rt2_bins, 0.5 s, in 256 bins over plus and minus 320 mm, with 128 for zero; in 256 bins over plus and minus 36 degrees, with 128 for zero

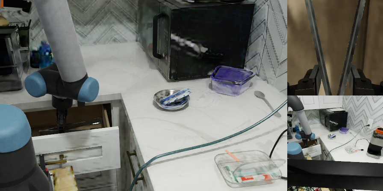R 413 -82 166, 6 17 -98, -100 0 -6, 31. Camera -577 -183 813, 86 -20 -47, -22 -98 0

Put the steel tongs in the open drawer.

0 133 128 115 128 128 128 255
